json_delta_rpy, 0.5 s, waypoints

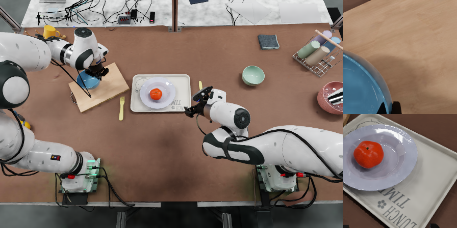R 280 -74 195, 51 40 -76, 61 -79 0, 80. L 494 462 108, -2 17 -98, 16 -97 -17, 5. Camera -97 20 1040, 36 1 -93, 0 -100 -1

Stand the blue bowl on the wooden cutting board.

{"right": {"position": {"x": 0.0, "y": 0.0, "z": 0.1}}, "left": {"position": {"x": 12.6, "y": -19.9, "z": -34.5}, "rotation": {"roll": -1.0, "pitch": 0.5, "yaw": 1.6}, "grip": 0.00}}
